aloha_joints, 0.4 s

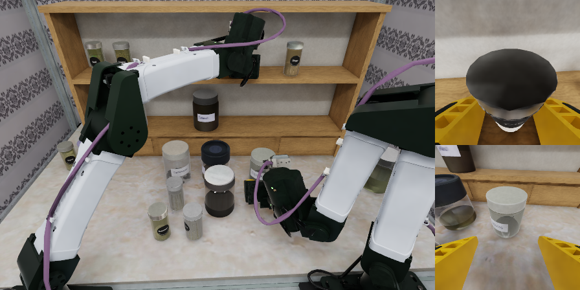R joints 51 95 10 58 46 19, 275 -151 57, 95 3 -32, 4 -100 2, 93. L joints -44 131 132 -24 -39 -13, 505 -78 307, 95 -9 -30, -10 -99 -2, 61. Camera -229 12 530, 82 -3 -57, -4 -100 0
[-0.767, 2.279, 2.309, -0.411, -0.678, -0.234, 0.66, 0.888, 1.666, 0.178, 1.016, 0.810, 0.334, 1.00]

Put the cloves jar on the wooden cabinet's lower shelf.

[-0.850, 2.042, 2.025, -0.372, -0.770, -0.283, 0.66, 0.819, 1.953, 0.279, 1.438, 0.776, 0.209, 1.00]
